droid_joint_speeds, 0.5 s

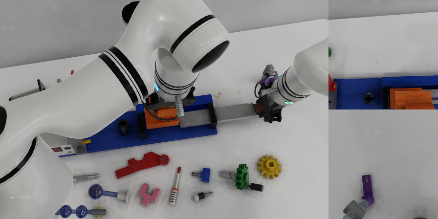R joints 47 109 82 48 32 -68 -71, 459 -227 38, 26 0 -97, -97 0 -26, 26. L joints -86 -111 -62 -54 129 -90 -61, 426 -1 178, 25 0 -97, 1 -100 0, 44. Camera 110 55 785, 45 -7 -89, -15 -99 0

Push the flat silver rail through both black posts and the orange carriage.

[-0.06, 0.00, 0.00, 0.06, 0.01, 0.04, -0.01, 1.00, 0.05, -0.01, 0.03, -0.06, 0.04, 0.01, -0.06, 1.00]
